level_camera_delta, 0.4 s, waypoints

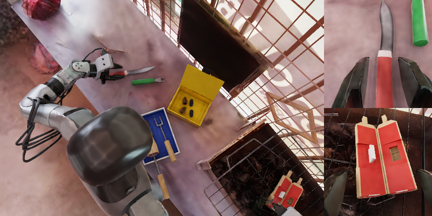R 313 675 -97, 56 62 55, 72 -3 -70, 81. L -159 847 363, 80 57 19, 22 2 -98, 34. Camera 867, 0 97 25, 100 0 0

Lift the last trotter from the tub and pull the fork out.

R491466544511490480484 L516461472496514499506
